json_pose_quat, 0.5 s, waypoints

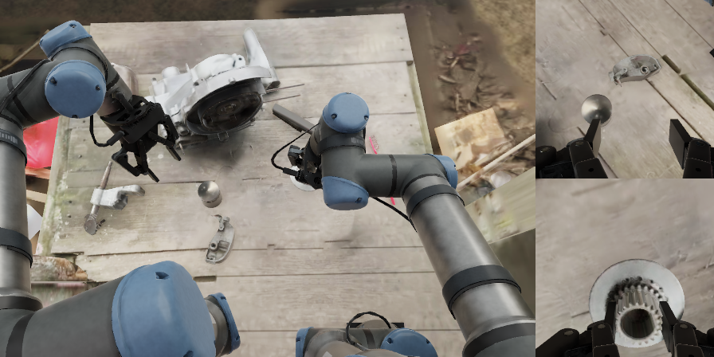R 420 -104 111, 4 10 -99, 27 96 11, 38. L 383 220 226, -39 -37 -84, -78 62 9, 61. Camera 72 1 979, 35 0 -94, 0 -100 0
{"right": {"position": [0.420, -0.104, 0.111], "rotation": [0.012, 0.137, 0.989, 0.054], "gripper": 0.038}, "left": {"position": [0.383, 0.220, 0.226], "rotation": [0.268, 0.431, -0.858, 0.080], "gripper": 0.061}}

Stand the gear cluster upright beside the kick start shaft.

{"right": {"position": [0.373, 0.040, 0.173], "rotation": [0.046, 0.154, 0.958, 0.238], "gripper": 0.000}, "left": {"position": [0.365, 0.157, 0.263], "rotation": [0.234, 0.554, -0.782, 0.162], "gripper": 0.060}}
